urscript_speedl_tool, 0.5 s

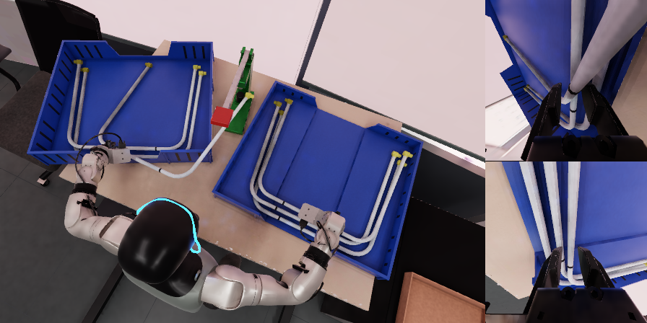R 307 899 172, 17 97 18, 46 -24 86, 25. L -435 926 453, 3 73 68, -1 68 -73, 27. Camera 964, 4 92 40, 100 -4 0

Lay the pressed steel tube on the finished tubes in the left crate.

speedl(in_tool([0.000, 0.000, 0.000, 0.00, 0.00, 0.00]), a=5) # right
rq_move(176) # right
speedl(in_tool([0.049, 0.015, -0.024, -0.12, 0.46, 0.26]), a=5) # left
rq_move(176) # left
